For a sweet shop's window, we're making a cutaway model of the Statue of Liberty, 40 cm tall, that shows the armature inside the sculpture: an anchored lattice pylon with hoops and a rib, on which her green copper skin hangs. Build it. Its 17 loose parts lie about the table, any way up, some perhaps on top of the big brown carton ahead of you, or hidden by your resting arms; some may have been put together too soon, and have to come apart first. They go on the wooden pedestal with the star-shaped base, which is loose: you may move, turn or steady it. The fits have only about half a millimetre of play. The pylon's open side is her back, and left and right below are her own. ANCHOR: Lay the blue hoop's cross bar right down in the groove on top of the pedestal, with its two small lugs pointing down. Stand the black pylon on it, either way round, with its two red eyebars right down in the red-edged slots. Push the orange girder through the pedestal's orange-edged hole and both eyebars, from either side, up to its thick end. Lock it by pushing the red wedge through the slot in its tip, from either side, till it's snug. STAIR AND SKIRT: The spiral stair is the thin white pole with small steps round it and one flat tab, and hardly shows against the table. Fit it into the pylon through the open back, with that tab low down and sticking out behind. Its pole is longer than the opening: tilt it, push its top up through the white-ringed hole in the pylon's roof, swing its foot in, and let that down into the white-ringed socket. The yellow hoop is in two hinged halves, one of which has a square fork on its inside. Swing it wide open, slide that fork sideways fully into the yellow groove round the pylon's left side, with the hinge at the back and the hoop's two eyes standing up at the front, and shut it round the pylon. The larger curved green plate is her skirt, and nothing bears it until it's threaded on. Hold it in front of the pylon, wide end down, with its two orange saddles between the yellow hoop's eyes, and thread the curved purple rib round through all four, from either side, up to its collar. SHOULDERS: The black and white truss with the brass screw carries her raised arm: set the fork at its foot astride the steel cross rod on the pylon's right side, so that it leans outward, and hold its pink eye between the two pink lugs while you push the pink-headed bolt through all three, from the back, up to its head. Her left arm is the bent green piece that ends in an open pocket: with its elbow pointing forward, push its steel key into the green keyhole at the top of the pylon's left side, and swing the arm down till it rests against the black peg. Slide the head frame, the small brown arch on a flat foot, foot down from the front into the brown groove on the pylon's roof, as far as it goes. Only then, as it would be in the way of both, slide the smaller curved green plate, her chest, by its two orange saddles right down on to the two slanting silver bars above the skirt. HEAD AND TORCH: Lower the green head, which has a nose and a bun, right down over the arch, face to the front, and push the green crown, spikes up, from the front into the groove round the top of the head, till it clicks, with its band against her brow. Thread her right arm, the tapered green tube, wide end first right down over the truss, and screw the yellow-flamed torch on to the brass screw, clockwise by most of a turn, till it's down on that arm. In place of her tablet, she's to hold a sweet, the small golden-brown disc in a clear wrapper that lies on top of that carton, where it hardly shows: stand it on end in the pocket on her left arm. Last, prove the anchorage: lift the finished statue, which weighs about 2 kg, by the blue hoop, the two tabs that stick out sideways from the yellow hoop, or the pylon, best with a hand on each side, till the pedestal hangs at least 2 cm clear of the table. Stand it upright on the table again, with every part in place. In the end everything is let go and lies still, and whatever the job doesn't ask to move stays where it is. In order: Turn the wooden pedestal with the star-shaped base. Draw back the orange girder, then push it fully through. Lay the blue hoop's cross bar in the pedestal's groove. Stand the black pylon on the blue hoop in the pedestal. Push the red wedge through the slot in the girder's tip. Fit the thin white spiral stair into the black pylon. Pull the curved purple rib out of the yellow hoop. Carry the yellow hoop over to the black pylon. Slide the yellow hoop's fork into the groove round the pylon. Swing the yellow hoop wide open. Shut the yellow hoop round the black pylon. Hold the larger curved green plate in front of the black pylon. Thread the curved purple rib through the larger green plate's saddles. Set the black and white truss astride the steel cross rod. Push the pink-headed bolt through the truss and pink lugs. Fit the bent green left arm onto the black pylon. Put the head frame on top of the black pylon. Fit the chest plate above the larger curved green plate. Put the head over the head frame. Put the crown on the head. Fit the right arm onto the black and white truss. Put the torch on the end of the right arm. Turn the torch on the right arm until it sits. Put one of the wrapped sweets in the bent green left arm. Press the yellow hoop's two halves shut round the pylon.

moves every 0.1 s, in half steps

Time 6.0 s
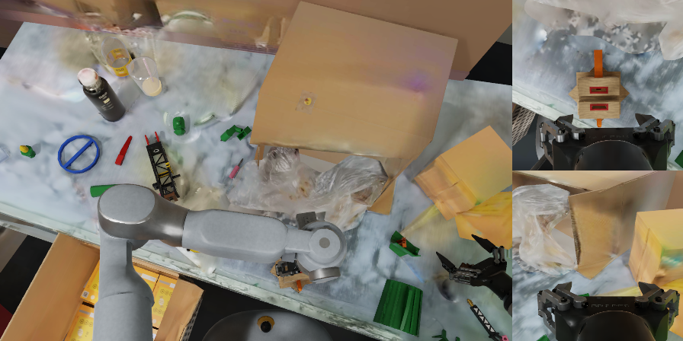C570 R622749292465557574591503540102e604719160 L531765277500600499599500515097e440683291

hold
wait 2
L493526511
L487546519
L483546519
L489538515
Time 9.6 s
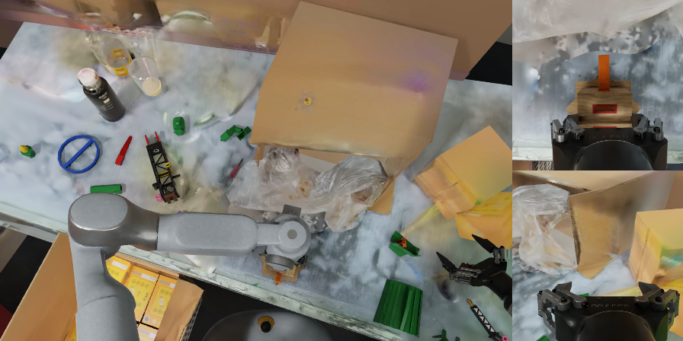C570 R622749292466557574591503540102e605716159 L519778286505600501596495472076e426683287

L493486515506530496490
Re510486493 L493486515506532496490
Re511484491 L495488512508532495490e488458505
L497488512508532495490e491454509
L497486512506532496490
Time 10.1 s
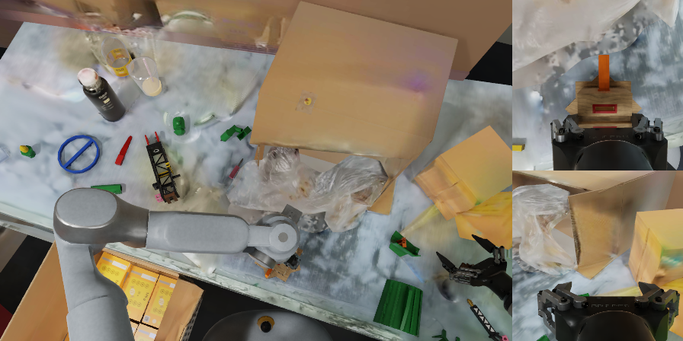C570 R622749292466557574591503540102e607714158 L516778288508600503584494446076e423676288

L497488512506532498490
L497488512508532497490
Re510486493 L499488510506532498490e503448510
Re512484493 L499488508506530498490e511426515
L499486514508532499490
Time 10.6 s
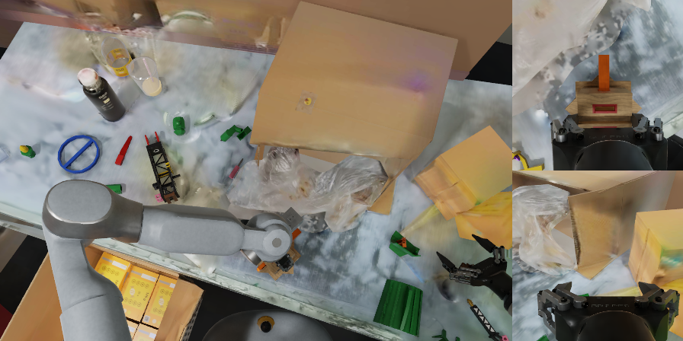C570 R622749292466557574591503540102e608713157 L514777289511599504565496424076e423666289

L497488514508532499490
L499490510506532500490e541400515
L497490510506532502490e547404511
Re510486493 L497490514506532502490
Re512484493 L497492516506532502490
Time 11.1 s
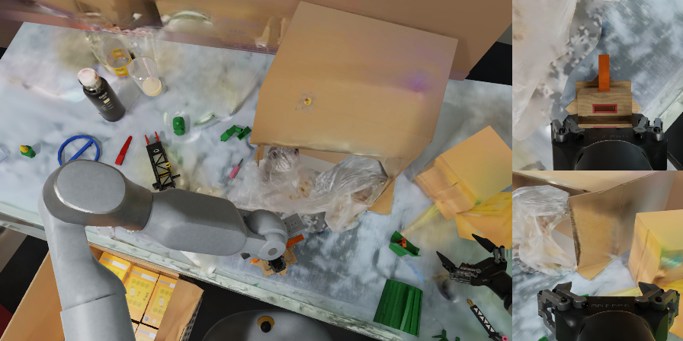C570 R622749292466557575592503540102e609712156 L513777290511599504539499408076e432647292

L497492512506532502490e536444499
L499492514506532502490e536446499
L501492514506530502490
L501494514506530502490
Re510486495 L501494514504532502490e542452495
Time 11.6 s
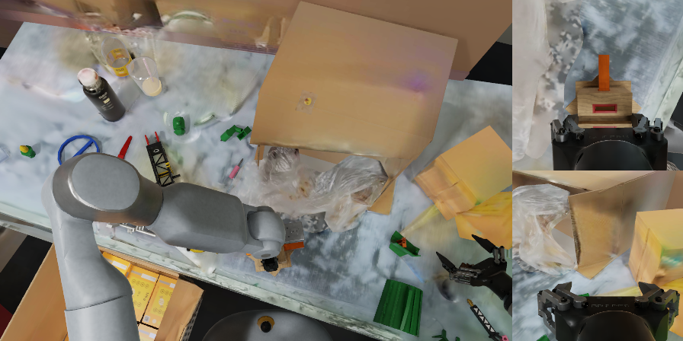C570 R622749292466557574592503540102e609710156 L511777291510599504511503401076e439638292

Re512484493 L501494514504532502490e556442494
L501492518506532504490
R471510492502498502460 L499494518504526504490
R443518488506494504460 L503494514502522502490
R429524483506492504460 L507494512504520500490e530474494
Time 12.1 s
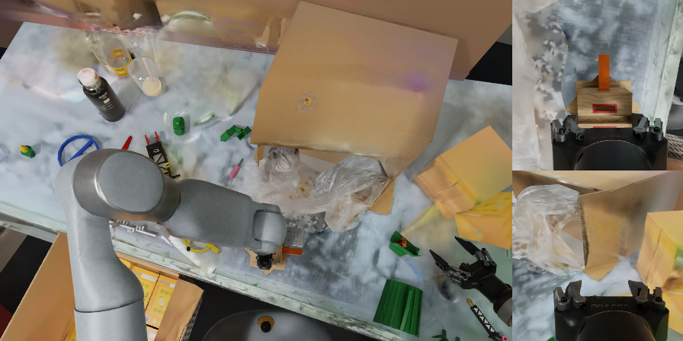C570 R615751291463555575590503543068e606709153 L510777292508600503486504401076e449630291

R431522483504494504460 L505494514504520502490e530476494
R431522483504494504470 L503494514502522502490
R429522485506494504482 L503494514502520502490
R429522483506494506494 L505494516504520502490
R429522483506494506500 L505494514502522502490
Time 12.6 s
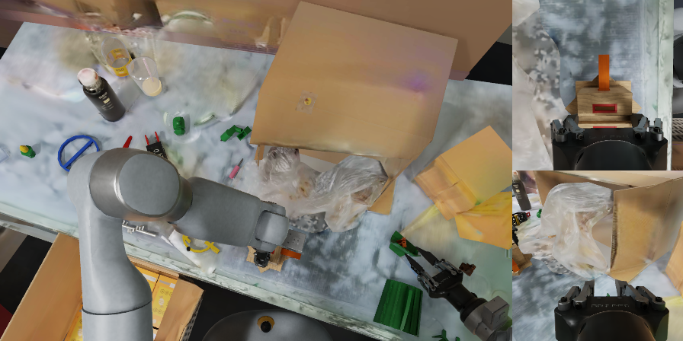C570 R597757287457549576588503548033e597710148 L510778293505600502467504406076e454627290

R431522483506494504500 L503494512502522502490e500502500
R431522483506492504500e481486481 L503494514502520502490e492506503
R431522483506492504500e489482483 L507496512502520502490
R431524483504494504500 L511496507500522500490
R429522483504494506500 L507496508500522502490e494506502
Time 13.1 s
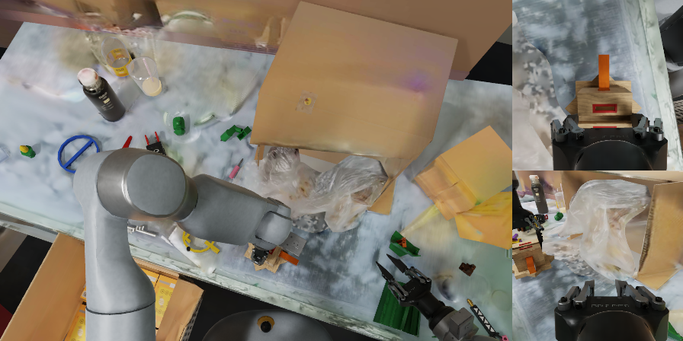C570 R580762283451543576584502554033e591707144 L509778294503600501449502414076e456627291

R429520483506494506500 L501496514502520504490e486512505
R431522483506494504500e505482490 L507496514502518500490
R431524483504494504500e517478491 L513494507500520500490
R428526479502492504500 L507496508500522502490e492510505
R428526481504492506500 L501496514500520502490e480518505
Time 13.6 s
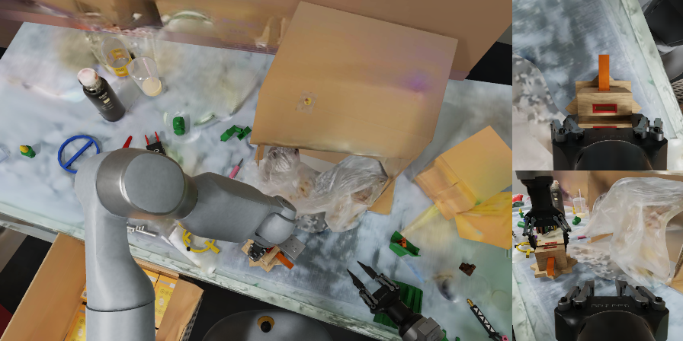C570 R562767279445537575581502559033e589705141 L508779295499600500434500425076e455630292

R431524483506494506500e508496499 L507498512500514500490
R433524485506494504500e518494503 L511498507500514500490
R428526479504490504500 L510500505500514500490e486520505
R431526483504492504500 L503502508502508502490e472530508
R433524487506494504500 L506502506502502500490
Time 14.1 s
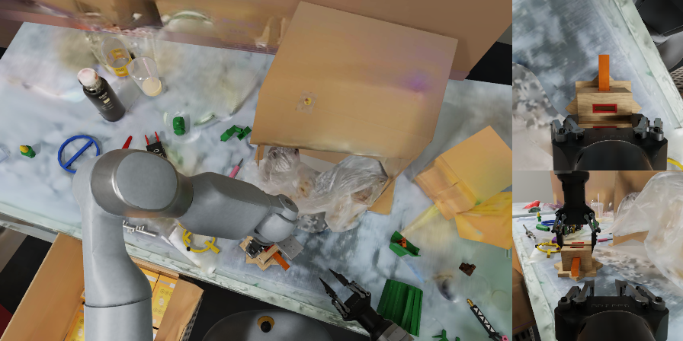C570 R545773275439531573577501564033e589706142 L508780296497600500427498432076e452635293

R439520488504496506500e517506511 L512500503
R459514493502498504500e535500512 L510498505e482518503
R464514497502494502500 L509498507e476524504
R466512504 L508498505
R471510508 L508500505
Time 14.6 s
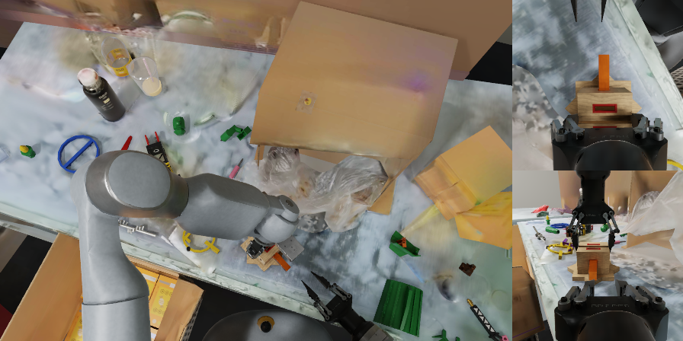C570 R534776274436527572575501566033e591708144 L508781296498600500426498432076e449639294

R474508508502500500500e517510515 L509500507
R480508507e527508516 L509500507e484518503
R482508501502496500500 L509502507e482522503
R486506503 L508502505
R490506503 L509502507
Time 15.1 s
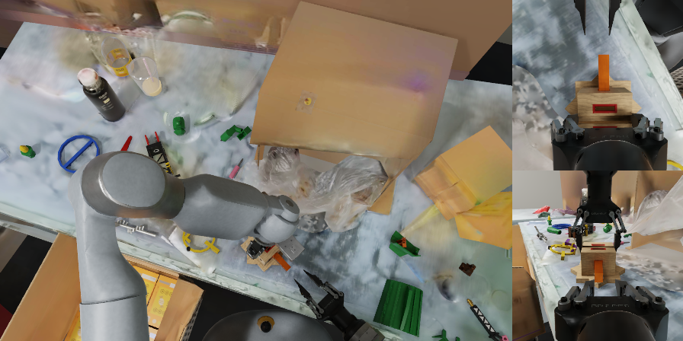C570 R530778275436526572575500566033e594710147 L508781295497600500427498432076e446642294

R490504503 L509502507
R488504505e515506511 L509502507
R488504505500498502500e519506513 L509502507e488516501
R492504501 L509502507e488516501
L509502507
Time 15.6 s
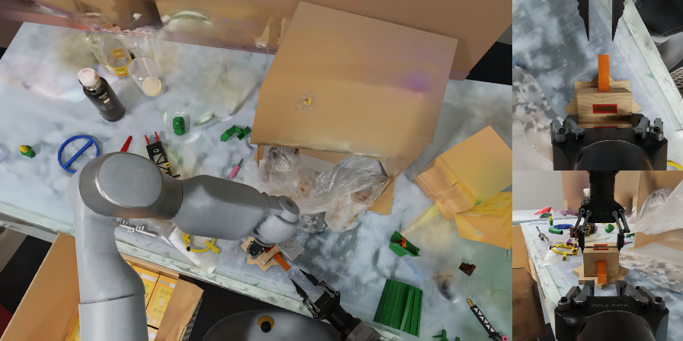C570 R528779275435526572574501567033e595711148 L508782295497600500426498432077e445644294

L509500509
L509500509
L509500509
L509500509
L509500509
L509500509
R485504513 L507500508
R474508524 L506500506
R472508526502498502500 L506500506
R477508520 L504500506
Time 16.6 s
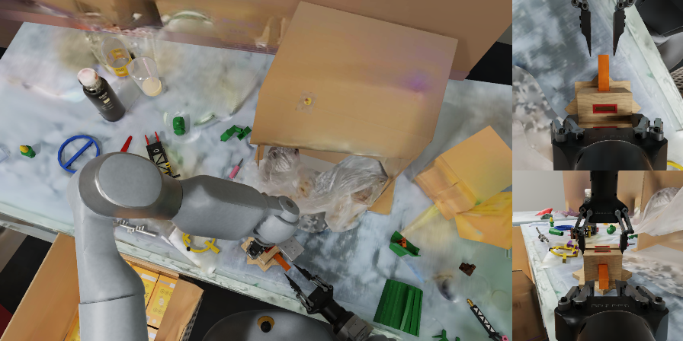C570 R524780280434525571573501568033e594715151 L508782295497600500426498432077e445644294

R485506511e511512515 L504500506
R489504511e515508515 L504500504
R489506511 L504500504500502500490e490514501
R491504511 L504500504e490514501
R493504509 L504500502
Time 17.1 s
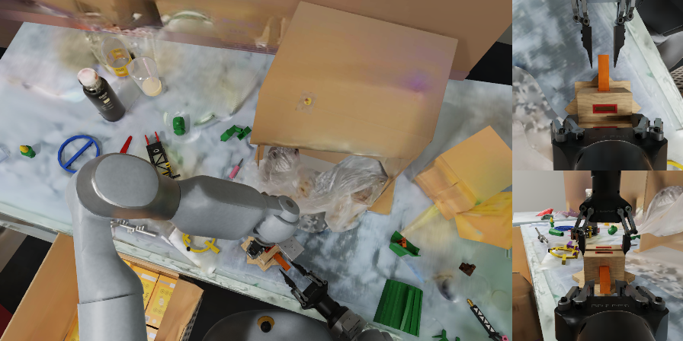C570 R521780282434524571573501568033e595718154 L508782295497600499426498433077e443645294

R493506509 L504500502
R493506509e509506511
R493504509e511506513 L502500502
R494504506
R496502504498500500467
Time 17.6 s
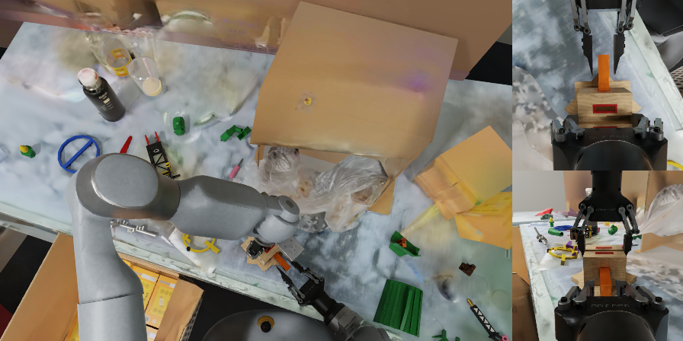C570 R519781284434525571573501568027e596720156 L508782295497600500426498433077e443645294

R500502500498500500467
R500500500500500500479
R500500500500500500484
R500498500500500500485
R500498500500500500484
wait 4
R502500496
R506500494
R508500493
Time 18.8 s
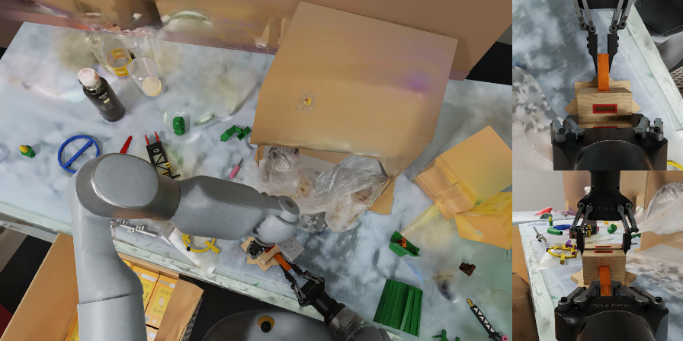C570 R519782284434525571573501568016e596719156 L508782295498600499426498433077e443646294

R507500491
R500500500
R500500500
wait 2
R500500498
R502502498500502500490
R504502496
R506500494
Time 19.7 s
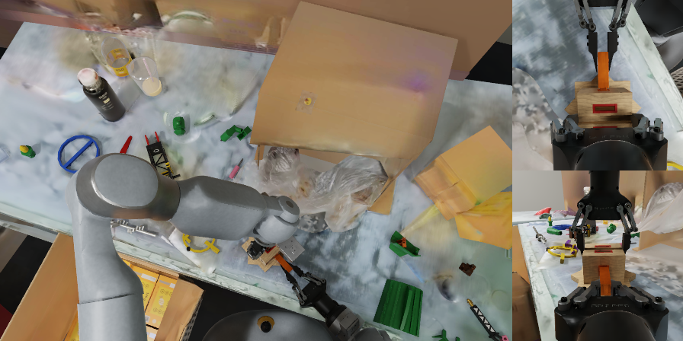C570 R520782283435525571574502567016e596719155 L509782295498600499426498433077e443646294

R506500494
R508500493
R507502491
R509502491
R509500489
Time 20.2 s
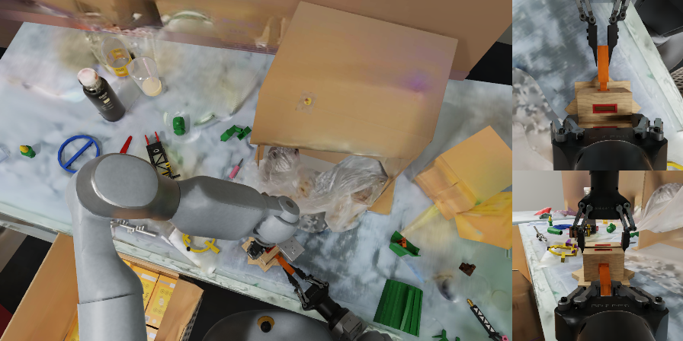C570 R522782281435525571574501567016e597717154 L509782295498600499426498433077e443646294

R511500487
R511502487
R513502487
R513502485
R515502485
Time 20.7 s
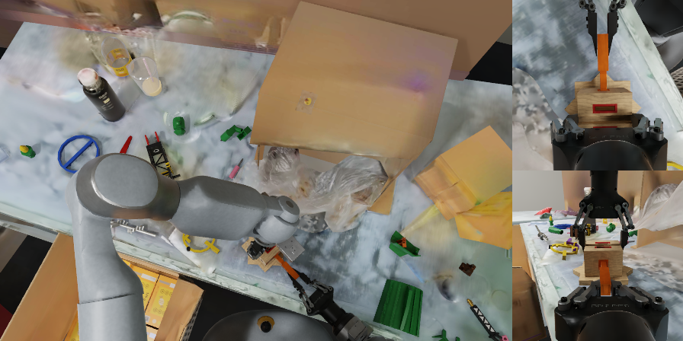C570 R525782278435525571574501567016e599714153 L509782295498600499426498433077e443646294

R515500485
R515500485
R515502485
R515502485
R515502483
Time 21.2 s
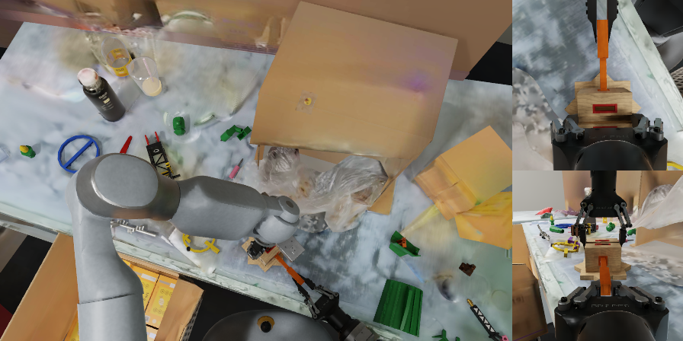C570 R528782274435525571574501567016e601711151 L509782295498600499426498433077e443646294

R515502483
R513502485
R513502485
R515502483
R515502483
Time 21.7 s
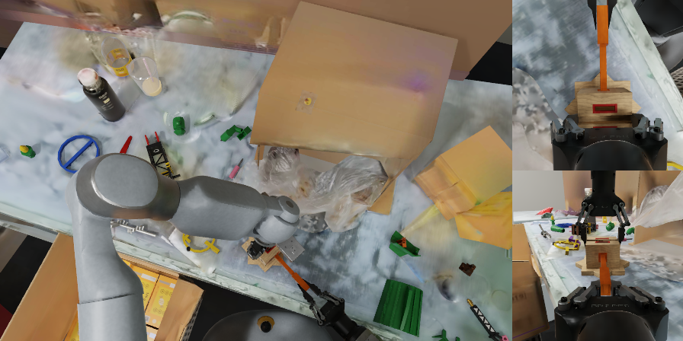C570 R531782271435525571574501567016e602708149 L509782295498600499426498433077e443646294

R515502483
R515502483
R515502483
R515502483
R515502483
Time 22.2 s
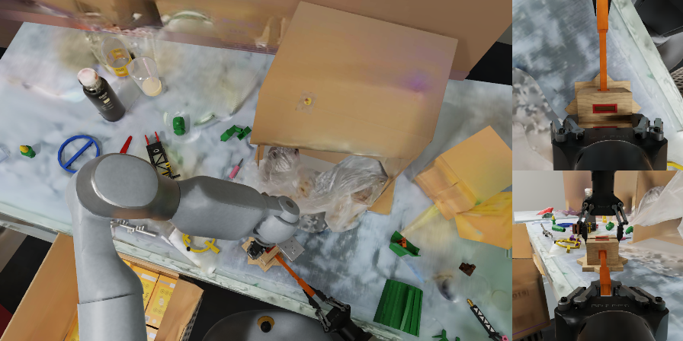C570 R535781267435525571574501567016e604704148 L509782295498600499426498433077e443646294

R515502483
R513502485
R513504485
R515504485
R513504485
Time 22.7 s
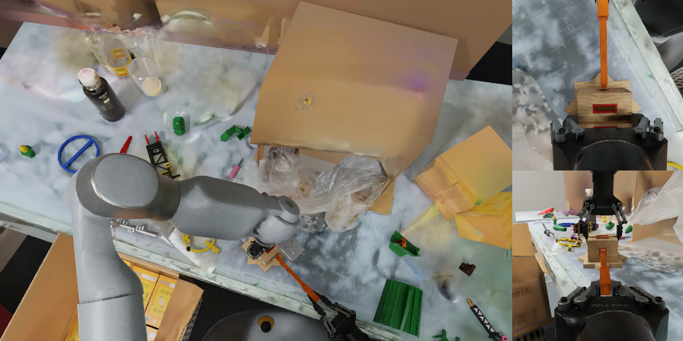C570 R538781263435525571574501567016e605702146 L509782295498600499426498433077e443646294

R511502489
R509502491
R509502491
R509504489e491494491
R509504491e489496491
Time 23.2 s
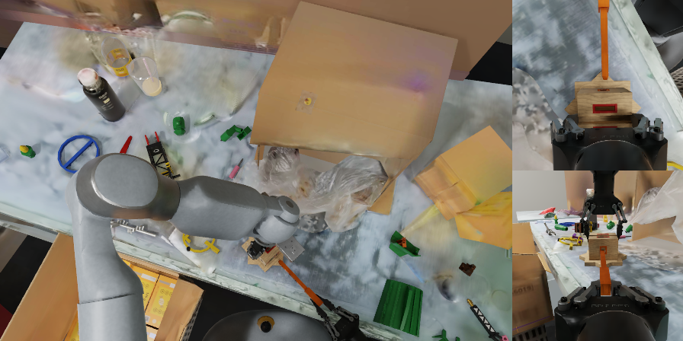C570 R540782261434525571574501568016e605700146 L509782295498600499426498433077e443646294

R508502495
R504502498
hold
hold
hold
L500500502500498500525
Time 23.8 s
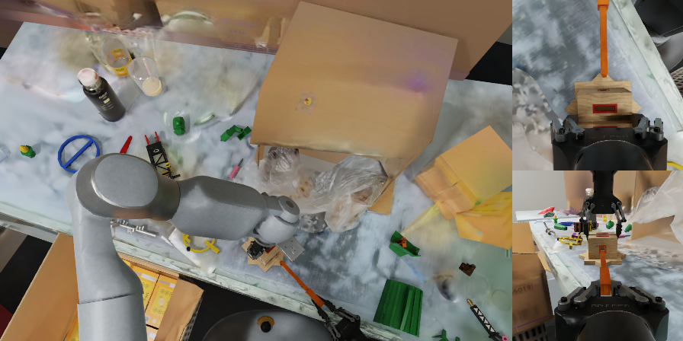C570 R540782261435525571574501567016e605700145 L508782295498600499426498433077e443646294

L500500502500498500525
L500500502500498500522
L500500498500500500507
hold
hold
L500500496
L500500496
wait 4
L500454500
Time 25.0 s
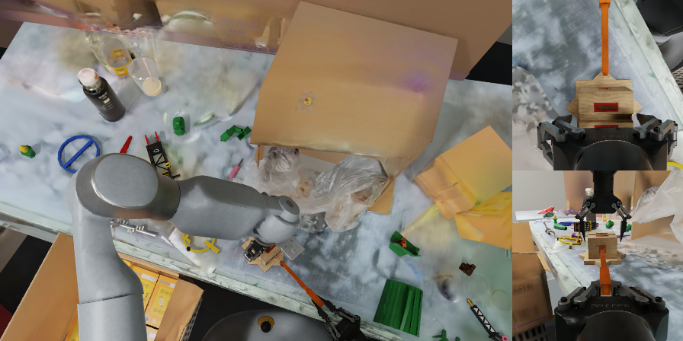C570 R540782261435525571574501567016e605700145 L508780295498600500426498433100e442645294

L502408500
L479422516502492498500
L449464522502482496500
L435486521500478496500e424496477
L439492522500478496460
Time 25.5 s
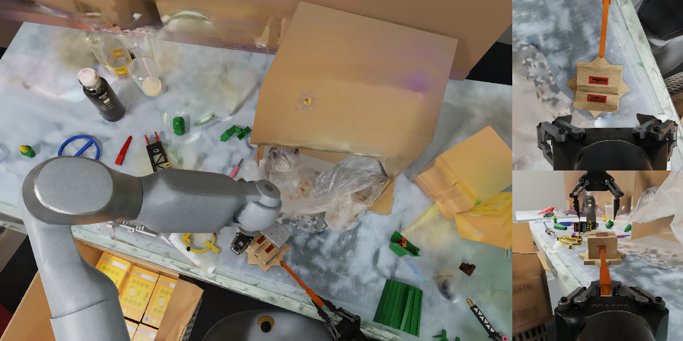C570 R540782261435525571574501567016e605700145 L499768300500600500435500424096e429636289

L436500525500478496460
L432504527500476496460
L457502517500486498460
L459502517500486498467e477486484
L448502524502480496480e464486476
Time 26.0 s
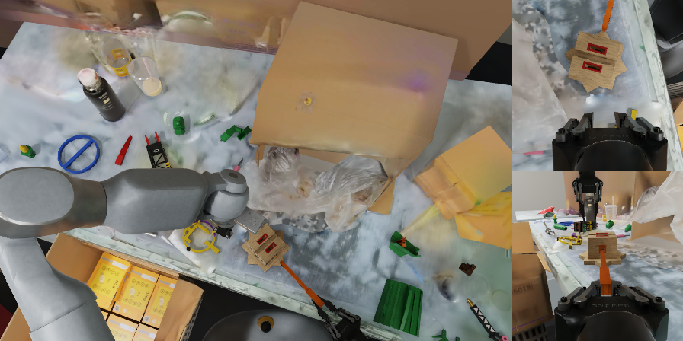C570 R540782261435525571574501567016e605700145 L485768305504600500449502414031e417636283

L428504531502476498493
L457502519500486498500
L457502521500486498500
L446502524500480496500
L428504531502474496500
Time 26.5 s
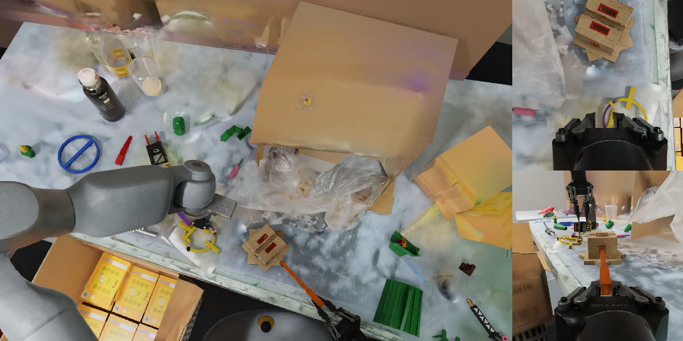C570 R540782261435525571574501567016e605700145 L471769311506600501465503406028e406636276

L457502521502484498500e481490481
L457502519500486498500e485490483
L446500526502482496500
L426504531502474496500
L457502519500484498500
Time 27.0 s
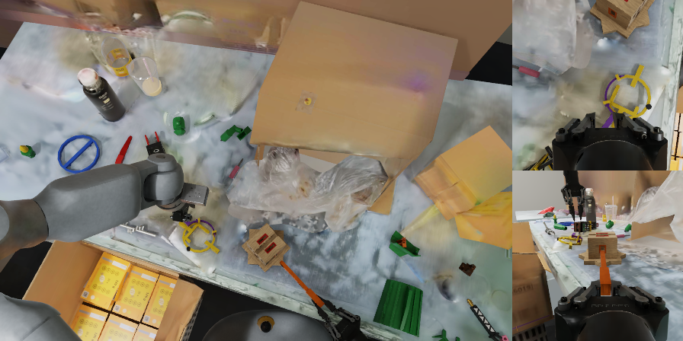C570 R540782261435525571574501567016e605700145 L458770316509600503482505402028e398637270

L457500521500486498500
L446502526500480496500
L426504533502474496500
L455502519502486498500
L455502517500486498500
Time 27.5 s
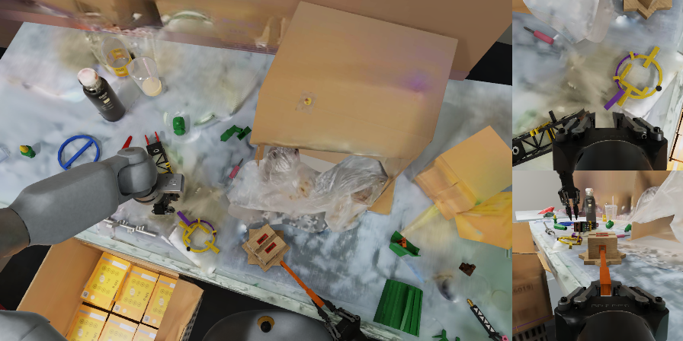C570 R540782261435525571574501567016e605700145 L445771321511599505497505400028e392639264

L446502526500480496500
L426504533502474496500
L453504517500484498500
L455504515500486498500
L445504522500480496500
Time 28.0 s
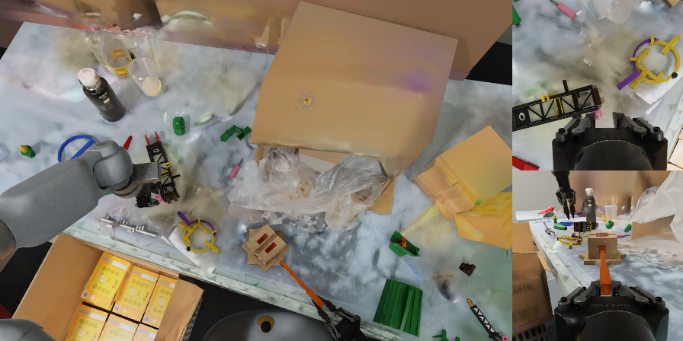C570 R540782261435525571574501567016e605700145 L432772327513599507514505401028e388641260

L426506529500476496500
L453504519500486498500
L453502519500484498500
L443504522500480496500
L426504529502476498500
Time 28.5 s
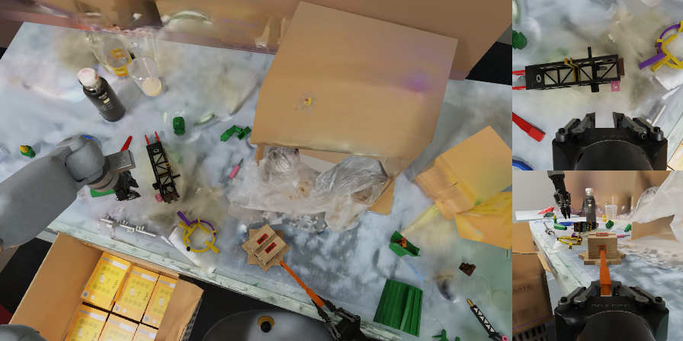C570 R540782261435525571574501567016e605700145 L418773332514599509531505405028e385644257

L453502521502484498500
L455502521500484498500
L446502524500480496500
L428502531502476496500
L453502521502484498500
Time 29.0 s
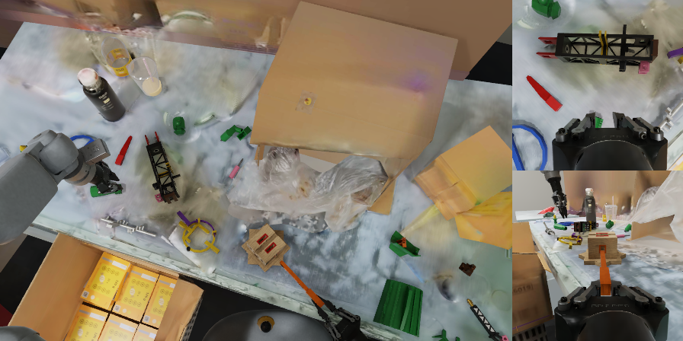C570 R540782261435525571574501567016e605700145 L405774338515598512547504412028e384647256

L451502520500484498500
L446502526500480496500
L426502531502476498500
L453500521502486498500e498520500
L453500521502486498500e498524502
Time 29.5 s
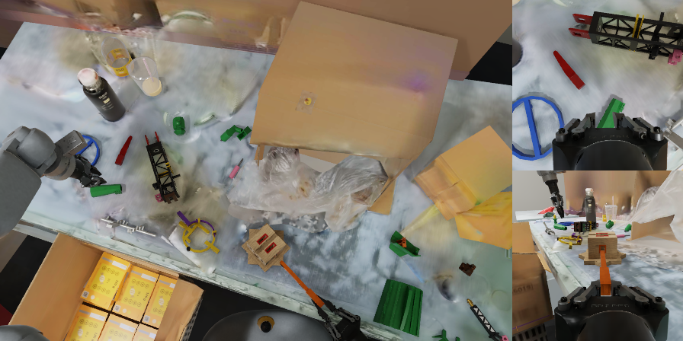C570 R540782261435525571574501567016e605700145 L392774343516598515560503420028e384651257

L444502526500480496500
L430504527500476498500
L452500524502484498500
L461500519502488498500
L465500517502488498500
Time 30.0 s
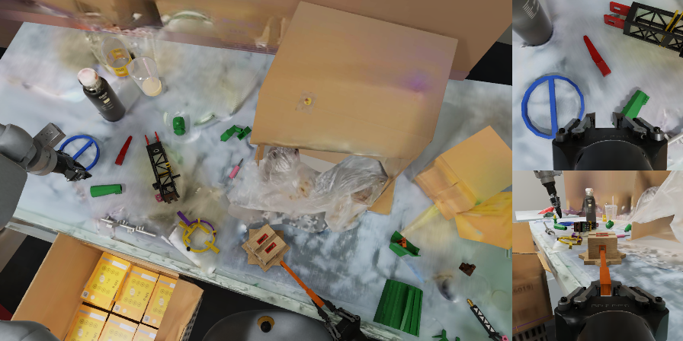C570 R540782261435525571574501567016e605700145 L380775348516597518571501430028e386655260

L465500517500490500500
L473500514500492498500
L479500514502492498500
L478500508502494500500
L484500507500496500500
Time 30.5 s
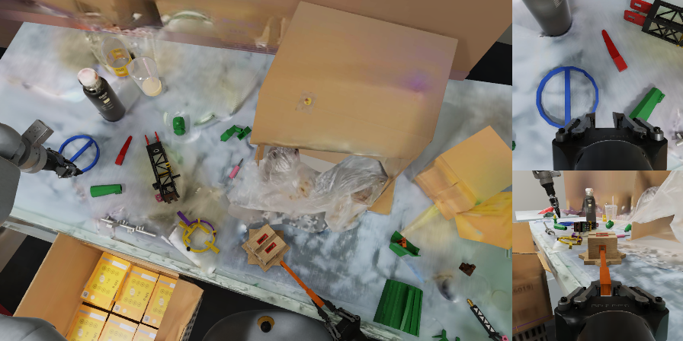C570 R540782261435525571574501567016e605700145 L374776350515597519576500435028e387658262

L489498509500496498500
L489498511500496498500
L484500507500494500500
L492500507e498510498
L498500504
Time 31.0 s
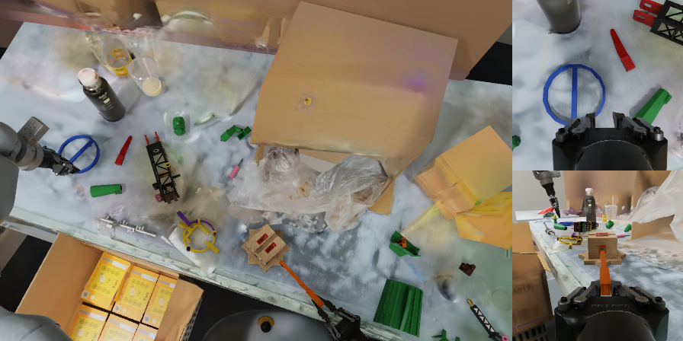C570 R540782261435525571574501567016e605700145 L371776352515597519578500438028e388661263

hold
hold
hold
L511518513
L522534525
L528534526
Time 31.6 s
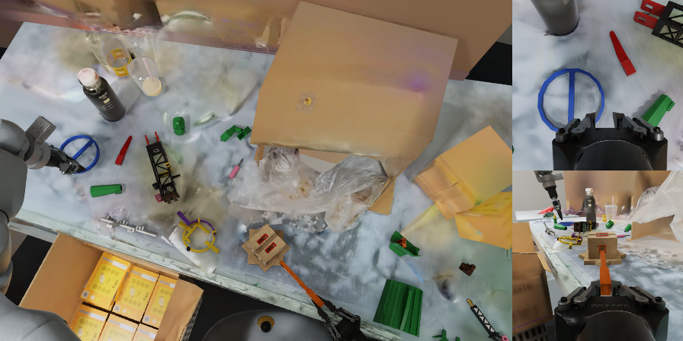C570 R540782261435525571574501567016e605700145 L375780354516597519578499438028e391664266

L514528521
L505526518
L507524514
L507516512
L505514508
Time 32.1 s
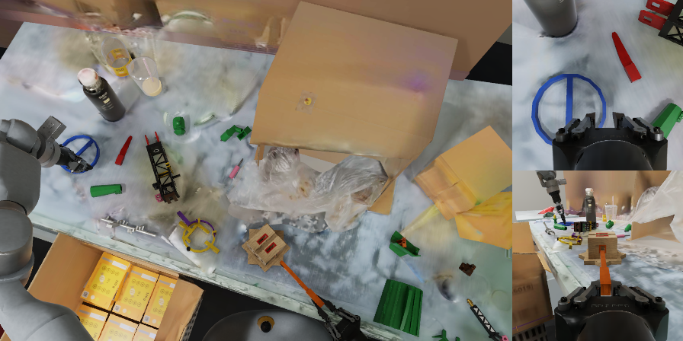C570 R540782261435525571574501567016e605700145 L376786357515597519579500438028e396670270

L504512506
L506514506
L506514506
L506514506
L504508506
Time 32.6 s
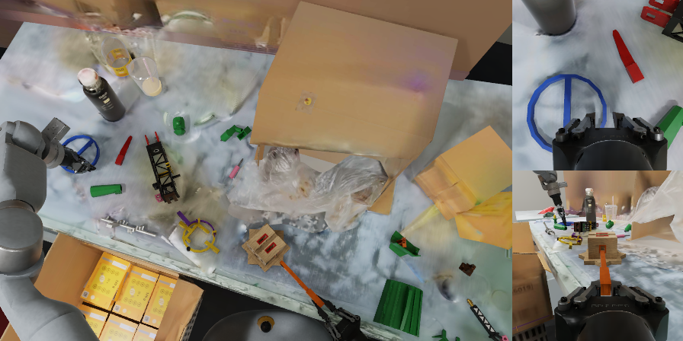C570 R540782261435525571574501567016e605700145 L377790358515597519579500438028e398673272

L502504504502502498473
L502500504502502498473
L502500502500500500484
L504498504
L504500504
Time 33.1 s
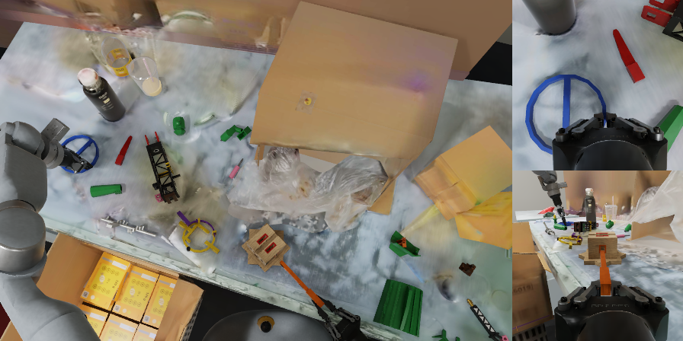C570 R540782261435525571574501567016e605700145 L377790358516597519578500438006e398674272

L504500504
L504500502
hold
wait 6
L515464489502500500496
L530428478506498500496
